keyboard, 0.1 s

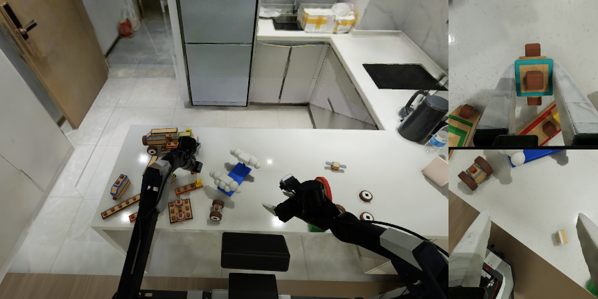R 180 726 385, -43 64 64, 83 0 56, 78. L -137 890 637, 16 87 46, 94 0 -33, 31. Camera 957, 0 77 64, 100 -1 0

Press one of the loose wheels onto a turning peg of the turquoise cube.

L> f1 x31
